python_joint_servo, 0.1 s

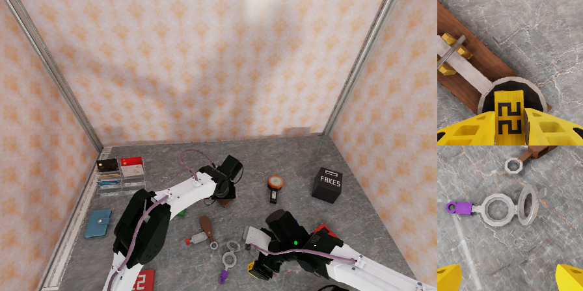R joints 38 60 30 -28 -17 -23, 167 -109 83, 20 54 -82, 92 -39 -3, 73. L joints -39 131 105 -42 -11 -35, 410 -28 52, 40 -11 -91, -10 -99 7, 22. Camera -49 8 800, 69 -3 -72, -6 -100 -1
right.servo_j([0.667, 1.044, 0.522, -0.490, -0.295, -0.407])
right.gripper.move(0.073)
left.servo_j([-0.685, 2.280, 1.826, -0.733, -0.193, -0.618])
left.gripper.move(0.022)

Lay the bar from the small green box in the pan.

left.servo_j([-0.686, 2.255, 1.773, -0.672, -0.199, -0.616])
left.gripper.move(0.016)
